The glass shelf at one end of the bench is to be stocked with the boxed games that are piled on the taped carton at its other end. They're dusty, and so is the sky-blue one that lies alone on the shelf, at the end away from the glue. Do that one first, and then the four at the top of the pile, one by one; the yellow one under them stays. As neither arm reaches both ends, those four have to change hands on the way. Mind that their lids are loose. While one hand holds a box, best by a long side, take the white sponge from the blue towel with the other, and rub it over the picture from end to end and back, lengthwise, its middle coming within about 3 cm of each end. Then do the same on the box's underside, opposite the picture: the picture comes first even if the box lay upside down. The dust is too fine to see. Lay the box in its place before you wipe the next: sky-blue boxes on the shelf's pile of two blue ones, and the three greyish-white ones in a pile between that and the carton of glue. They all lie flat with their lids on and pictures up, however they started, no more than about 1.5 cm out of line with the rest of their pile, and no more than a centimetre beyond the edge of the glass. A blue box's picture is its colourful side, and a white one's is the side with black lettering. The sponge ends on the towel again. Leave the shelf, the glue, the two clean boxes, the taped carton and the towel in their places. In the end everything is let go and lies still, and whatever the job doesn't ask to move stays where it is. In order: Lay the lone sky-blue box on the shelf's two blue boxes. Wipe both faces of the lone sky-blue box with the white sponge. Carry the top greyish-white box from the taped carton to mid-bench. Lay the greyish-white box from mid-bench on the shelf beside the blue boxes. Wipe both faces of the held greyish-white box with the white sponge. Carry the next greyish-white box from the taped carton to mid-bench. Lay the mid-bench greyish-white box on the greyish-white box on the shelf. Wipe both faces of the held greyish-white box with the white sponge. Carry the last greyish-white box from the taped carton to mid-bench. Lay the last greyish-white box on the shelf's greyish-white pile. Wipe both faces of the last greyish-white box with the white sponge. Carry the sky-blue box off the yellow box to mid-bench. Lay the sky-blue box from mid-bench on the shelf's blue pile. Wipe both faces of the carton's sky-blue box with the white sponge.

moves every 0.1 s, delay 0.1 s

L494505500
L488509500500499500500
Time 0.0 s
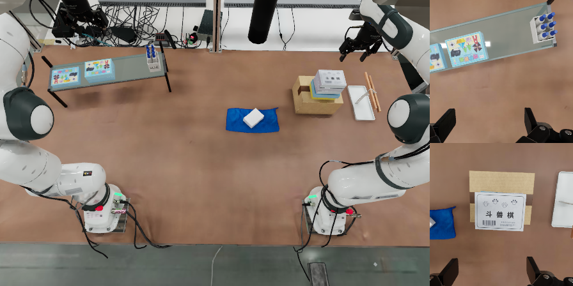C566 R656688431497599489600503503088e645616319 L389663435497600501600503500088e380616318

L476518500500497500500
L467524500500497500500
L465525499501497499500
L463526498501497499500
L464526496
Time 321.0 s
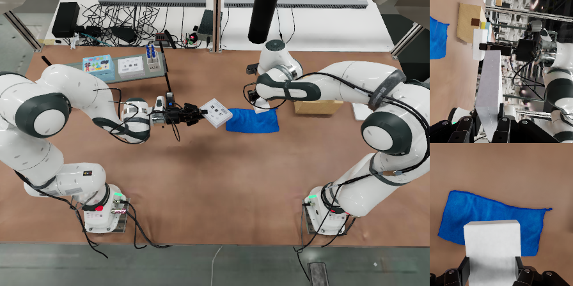C566 R565739411504600500597496524059e624619322 L500719383600499507499401512025e389619328

R497531502500491504490 L499501499510499502490
R497533502500491504490 L499501499505499501490
R496538502500489505490 L499501499502499501490
R496528503499492505490
R497531503499493504490
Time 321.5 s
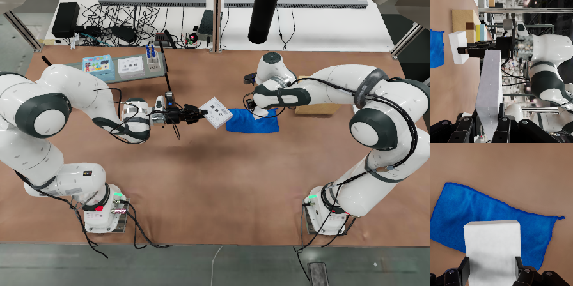C566 R565753411504600500594497534059e619622326 L500719383600499507499400501025e389619328

R497532504500493504490
R496532504500493505490
R496533504500494505490
R497529504500496504490
R497523504500498504490 L499501500
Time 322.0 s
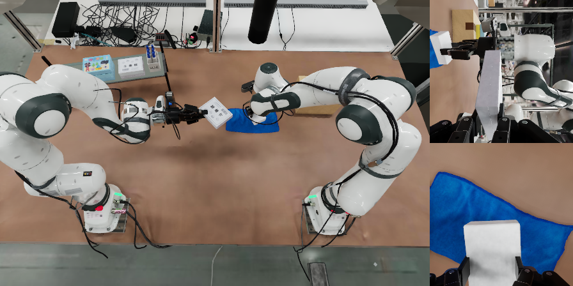C566 R565767410504600500591497542059e614626332 L501719383600499506499400501025e389619328

R496517504500499504490 L498502500
R496511504500499505490 L498502500
R496508505500499505490 L498502500
R496505506500499505490 L499502500
R496505506500499504490 L499502500
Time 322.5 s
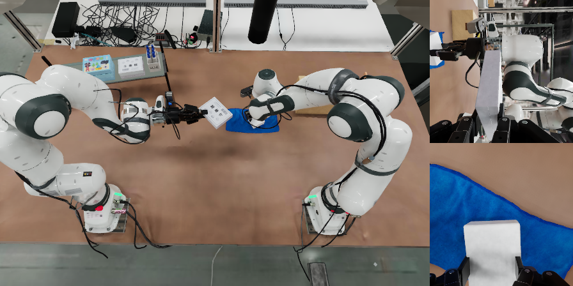C566 R565775410504600499590497543059e610629335 L500718383600500507499400500025e389619327

R496505506500499504490 L499502500
R495504506500499504490 L499502500
R495503506500499505490 L499502500
R495500507500500505490
R495498507501500505490
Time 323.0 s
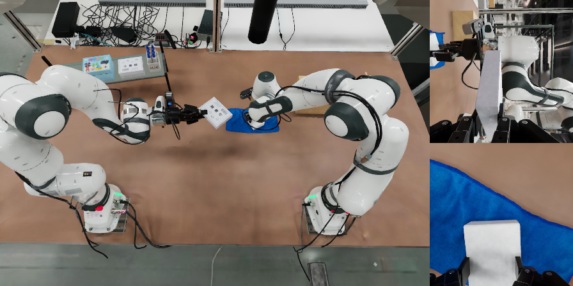C566 R565778410504600499590497543059e609631337 L500719383600500507500400501025e390619327

R495496507501500504490
R495495507501500504490
R496495506500500504490
R496495506500500504490
R496495506500500504490
R496495506500500504490
R496495506500500504490
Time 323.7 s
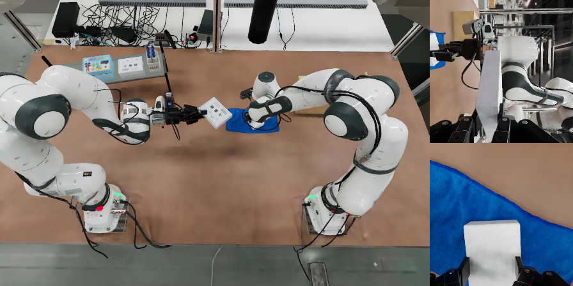C566 R565779410503600499590498543059e609631337 L500719383600500508500400501025e390619327

R496495506500499503490
R497496504
R498497502
R498498499
R498499499
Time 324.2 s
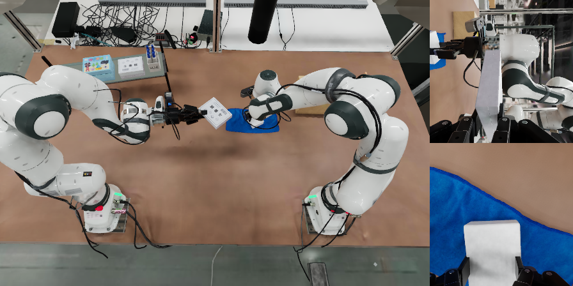C566 R565778412501600499590500543059e610631338 L500719383600500508500400501025e390619327

R499499499
hold
hold
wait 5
R500498500501500501529 L494500505500497500490
R500498500501500500529 L488499510500495500490
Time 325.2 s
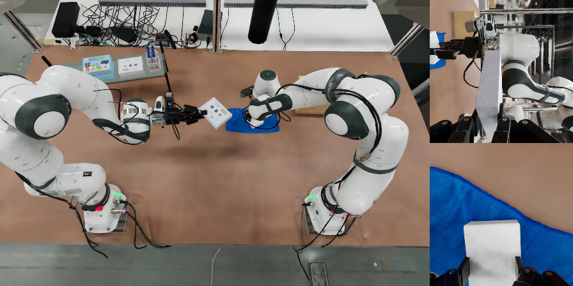C566 R564778412500600499590500543059e610631338 L500719383600500508500400501025e389619327

R500499499500500500529 L476499518500491500490
R501499498500500500523 L465499524501489500490
R501499498500500500510 L461499525501488501490
R501494498 L457498526501487500490
R501488498 L456497525501487499490
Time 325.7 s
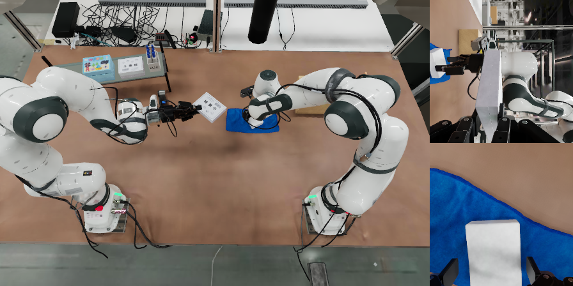C566 R564778412500600500590500543088e610631338 L492719391598501519501400501025e389618324

R501483498 L456496525501487499490
R503470498 L454495525501487498490
R507459497499501500500 L454494525501487498490
R510452497 L454494524501487498490
R518448498499503499500 L454494522501487498490
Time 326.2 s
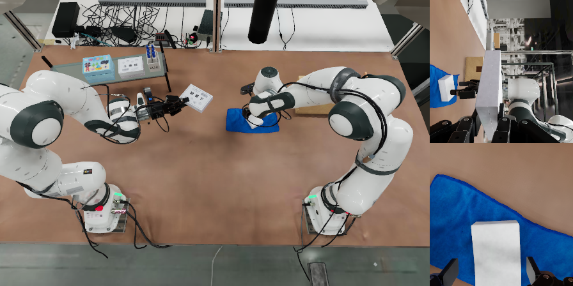C566 R563772413498600500590501543088e613628335 L477720401593503536502400501025e388616319

R525448498500504498500 L453494521501487497490
R531451498500504497500 L453494521501487497490
R538455497500505497500 L453494520501487497490
R543459496500506497500 L453494520502488498490
R546461496501507497500 L453494519502488498490
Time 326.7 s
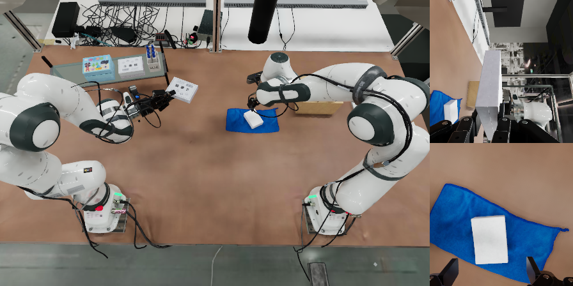C566 R569754415497600499592503540088e621622328 L461719411585503552502400502025e387615315

R537472495501506496500 L466495512502492498490
R538474494500506496500 L466495512502492498490
R539474494500507496500 L464496512501491498490
R544471497500508497500 L457495515501489498490
R537477497501507497500 L466496511501492498490
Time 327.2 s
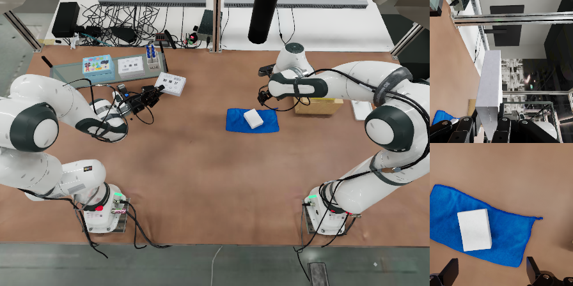C566 R580744416497600499594503534088e629618322 L448718418578502562502400502025e386615313

R541477496501507497500 L464496510502491498490
R543477495500507497500 L462496511502491498490
R548476496500508496500 L456496513502489498490
R539481496500507497500 L466496509502492499490
R542482496500507497500 L464496509502492499490
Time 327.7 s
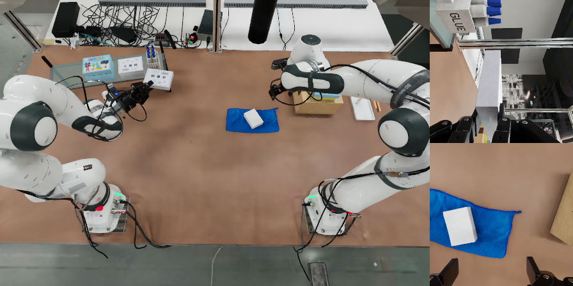C566 R592736418497600500596503527088e635616317 L434718424570502572501400502025e385615312

R544484496500507497500 L462497509502492499490
R551484497500507496500 L456497511501490499490
R541487496500506497500 L465498508501492499490
R543488496500506497500 L464498508501492499490
R545489496500506497500 L463499508501491499490
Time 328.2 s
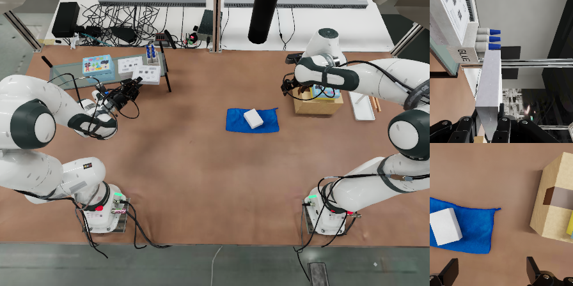C566 R606730419497600500598503520088e640615314 L421717428562501579501400501025e384615311

R551489497500506497500 L457500510501490499490
R542491495500504497500 L466500507501492500490
R543491495500504497500 L468503510501493500490
R545492495500505497500 L470506513501494500490
R551492496499506497500 L468508518501493500490
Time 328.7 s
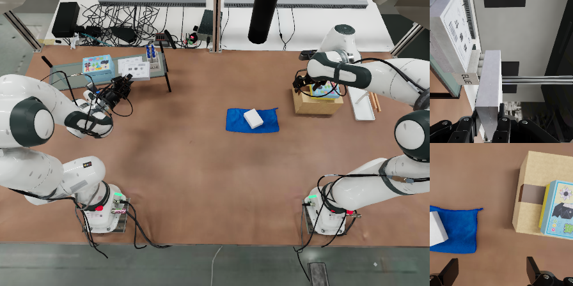C566 R619727421497600500599502513088e643614311 L409717432553501585500400501025e382615312

R541494495499504498500 L474508516500495500490
R543494496499504498500 L479513522500496500490
R544493497499505497500 L483518526500497500490
R549492498499505497500 L483523531499497500490
R541493497499504497500 L486523527499497499490
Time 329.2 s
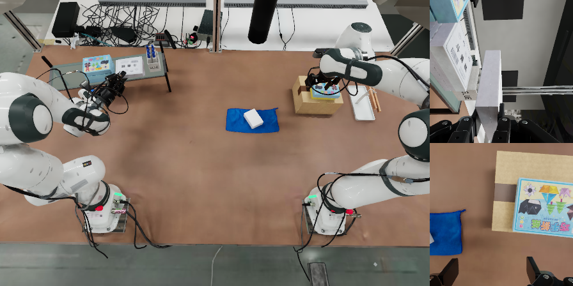C566 R634726422497600500600503506088e646614310 L402716436548500588500400500025e380615314

R539492498499504497500 L487524527
R535492498499504497500 L489523525
R534492499499503497500 L490522524
R532493499499503497500 L491520522
R529494498499502497500 L492520519499499500490
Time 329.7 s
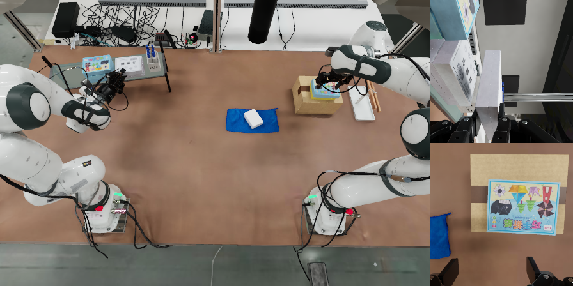C566 R645725423497600501600503501088e647614309 L399720443546500589500400500025e376617322

R524495497499502497500 L493519516
R520495497499502497500 L494518514
R518496497498502497500 L494516512
R518496497498501497500 L493516512
R519496497498501497500 L493516512
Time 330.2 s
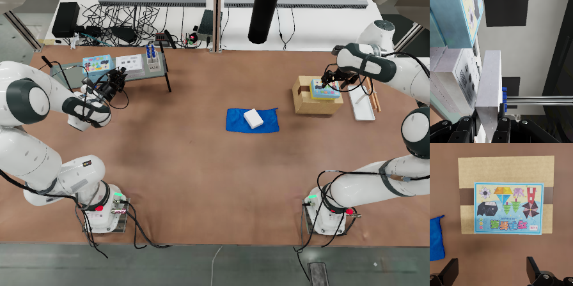C566 R651724424497600501600503498088e648614309 L398722446546500589499400500025e374618326

R519496498498501497500 L493516512
R517497498498501497500 L494516510
R513497498498501497500 L494516509
R511498497498500497500 L495515507
R509499497498500497500 L495515506
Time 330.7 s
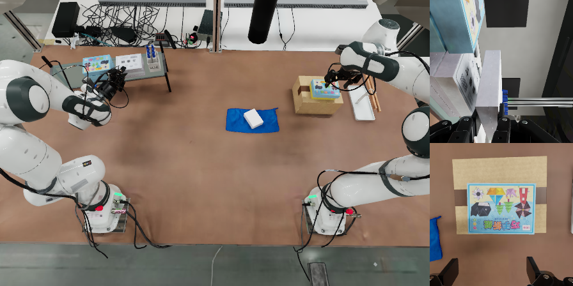C566 R654723424497600501600503497088e648614309 L398722448545500589499400500025e373619328

R509499497498500497500 L495514506
R509499497498500497500 L495514506
R509499497498500497500 L495514506
R509499497498500497500 L495514505
R509499497498500497500 L495514505
R509499497498500497500 L495514505
R508499498499501497500 L495514505
R505499499 L495514505
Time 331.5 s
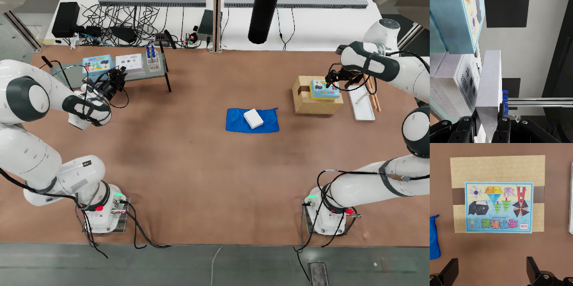C566 R655723423498600500600502497088e648614309 L398723448545500589499400500025e372619329

L496513505
L498510504
L500506502
hold
L503498498
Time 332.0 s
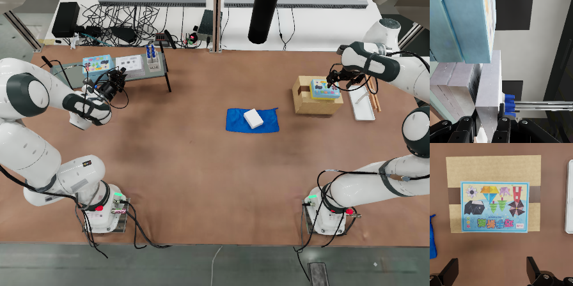C566 R657723423499600500600501497088e649614309 L396727450544501590500400501025e370621332

R498500500 L502495497
L502495497
L501495497
L501495497
L501496497
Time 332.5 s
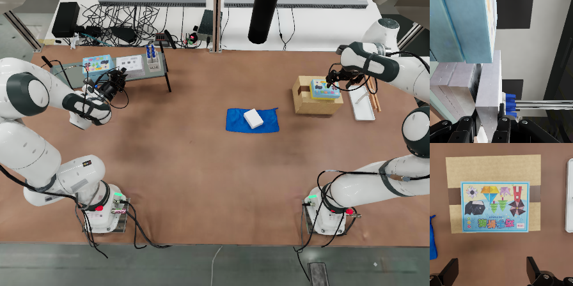C566 R656723423500600500600500496088e649614309 L396727451545501589500400501025e370621333

L501496497
L501496497
L501496497
R500502507500500500466 L501497496501500500490
R500504514500500500466 L500498497
R501509528500500500467 L499500497
R501515541499500500483 L499502496
R501519546 L499503496
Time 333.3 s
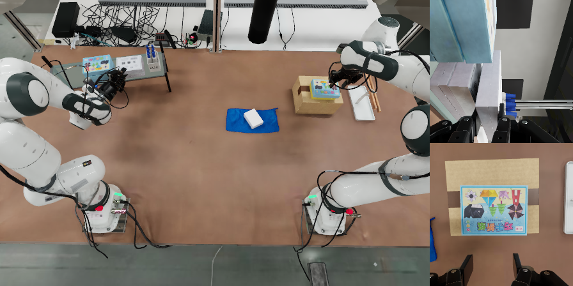C566 R657723426500600501600500496055e648615312 L396727451545501589500400501025e370621333

R500522552499500501500 L500504496
R501524554 L500505497
R501523555 L501505497
R503524556500500502500 L501504497
R504524556 L501503497
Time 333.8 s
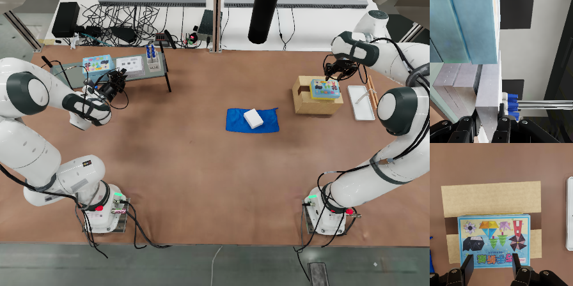C566 R657728441501600500600499494054e641619328 L396729450545501589500400501025e369622334

R505524553 L501502498
R504530548 L500501498
R502536544
R500540529500499503500
R500541517500499503500
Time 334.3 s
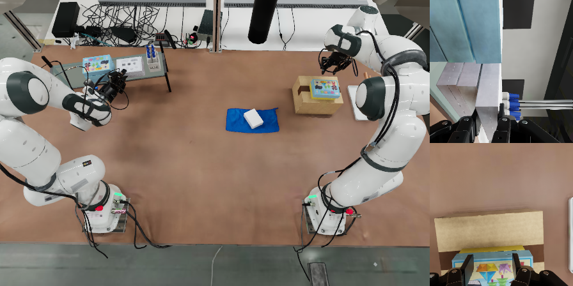C566 R658736457503600500600497493054e636627344 L396729450545501589500400501025e369622335

R499533502501499503500 L501499498
R498524492501499504500 L501500498
R498514491502499505500
R497509486502499505500
R496505484502499505500
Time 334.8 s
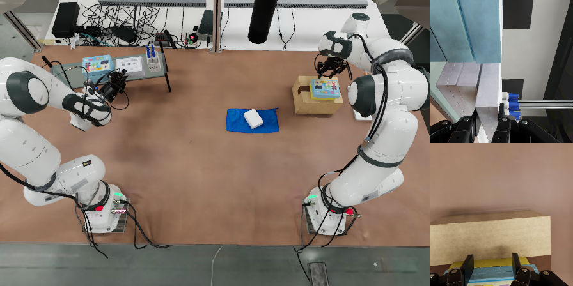C566 R659745457504600498600496492054e635631349 L396729450545501589500400501025e368622335

R495503482502498505500
R495502483503498505500
R495502484503498504500
R495502483502498504500
R495503483502498503500
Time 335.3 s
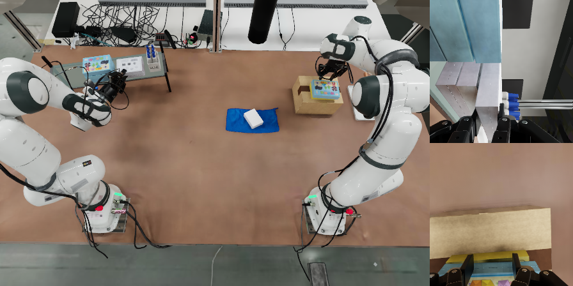C566 R659745454503600498600497492054e636629346 L396729450545500589500400500025e368622335

R495503485502498503500
R496503486502498503500
R497503487502498502500
R498503489501498502500
R498503491501498502500
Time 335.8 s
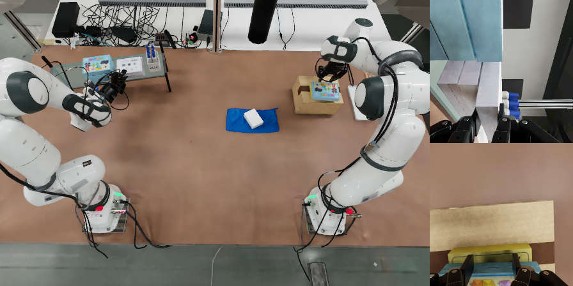C566 R658745451501600499600499492054e636627344 L396729450545500589500400500025e368622335

R499503492501498502500
R499503493501498502500
R499503493501498502500
R499503493501498502500
R499503493501498502500
R499503493501498502500
R499502494
R499501495
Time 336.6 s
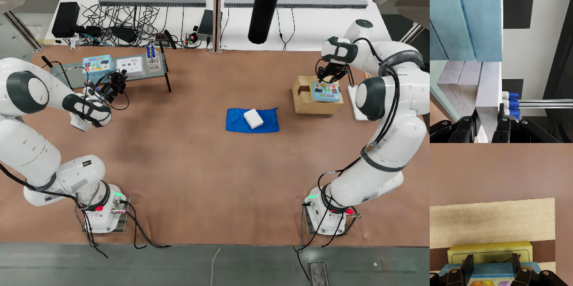C566 R658746450501600499600499493054e636627343 L396729450545500589500400500025e368622335

R499500497
hold
hold
R500500503
R500501503
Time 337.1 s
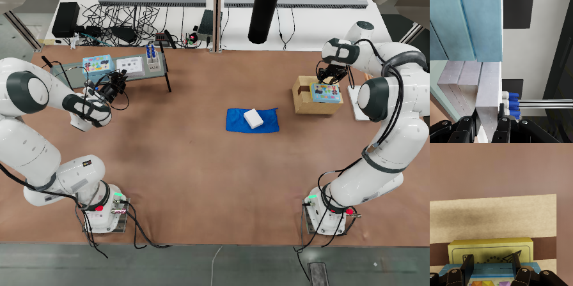C566 R658746448500600499600500494054e637626342 L396729450545500589500400500025e368622335

R500500503
R500500503
R500500503
R500500503
R500500503
R500492504501501502495 L500499500500499500540
R500484505502501503495 L500499500500499500540
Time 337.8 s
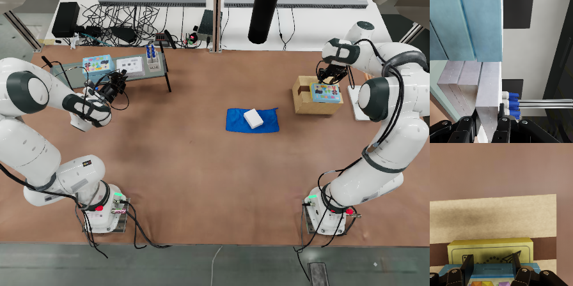C566 R658746448500600499600500494054e638625341 L396729450545500589500400500025e368622335

R499469504504503508495 L500499500500499500540
R499457503505505512500 L500499500500499500540
R499462500504504511500 L500500500500499500540
R500466492505505515500 L500500500499499500530
R499472486506507518500 L500501500499499500517
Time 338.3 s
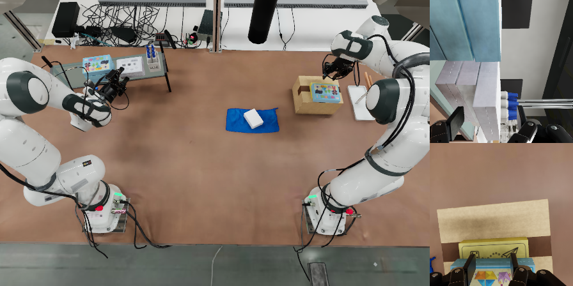C566 R659736450491599506599510490049e641623336 L396729450545500589500400500077e368622335

R500482478507509521500 L500501500499499500505
R502488472508510522500
R502492469509511522500 L501501498
R502494469510511522500 L503501496
R502495469510512522500 L508501491
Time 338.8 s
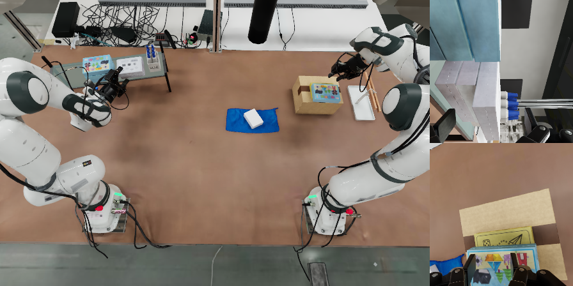C566 R660730444467592519591537482049e646618327 L396729450545500589500400500088e368622335

R502495469510512521500 L513500487
R504496469511513521500 L517499484
R504495470511513520500 L519498482
R504496469511513520500 L519498482
R504495469511514520500 L519498483
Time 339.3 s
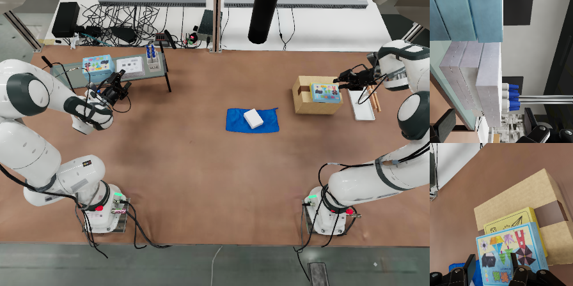C566 R662729433448577538574562476049e651615316 L400730445546500589500400501088e370621333

R503495469512514521500 L515498486
R503494469513514521500 L512497490
R503494471513514521500 L507497494
R504494472513514521500 L504498497
R503496475514514521500 L503498499
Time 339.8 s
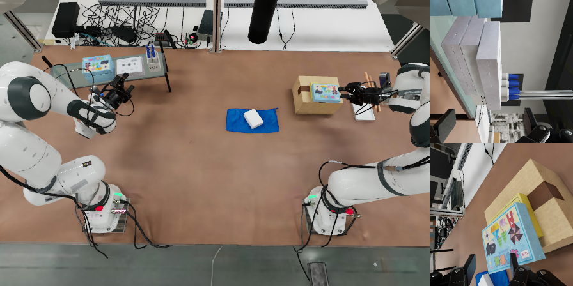C566 R665730422441556558553581475049e654614307 L405729440546501589500400501088e373620330

R504499478514515521500 L503499501
R505504482514515520500 L503499501
R506509485514515520500 L503499501
R508519490513515519500 L503499501
R510527494512514517500 L503499501
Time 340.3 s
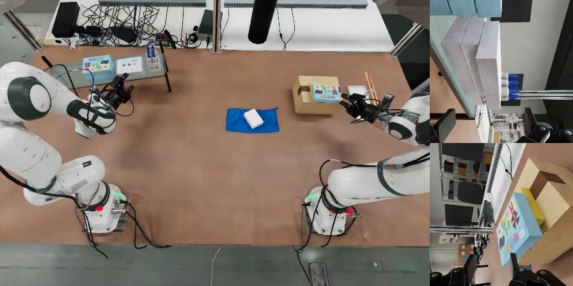C566 R664730414442527577525596485049e656615307 L405729440546501589500400501088e373619330

R510528498507510512500 L503499501
R510530500505508509500 L503499500
R510526503504506507500 L503499500
R509520504505506506500
R509518504504505506500
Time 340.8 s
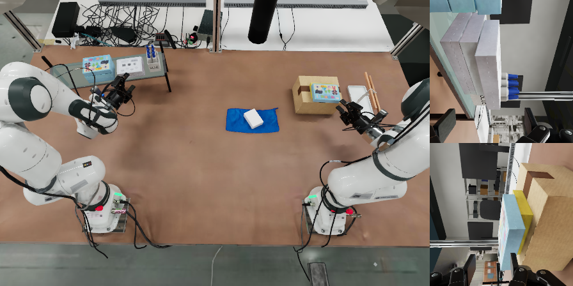C566 R665737411450510586509599494049e658620326 L405729440545500590500400501088e373619330

R508516504504504505500
R508513504503503504500
R508512504503503503500
R508512505503503503500
R507512505503503503500
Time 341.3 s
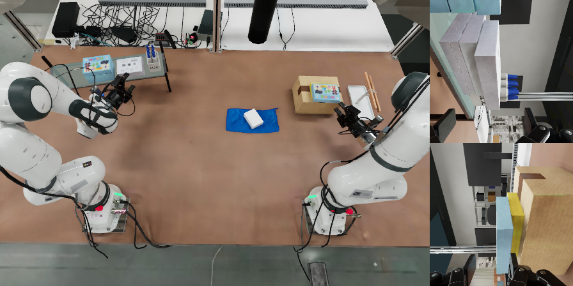C566 R665741411454503589502600498049e660625338 L405729440544500590500400500088e374619330

R507510504502502502500
R507509504
R507506504
R507503505
R507502505
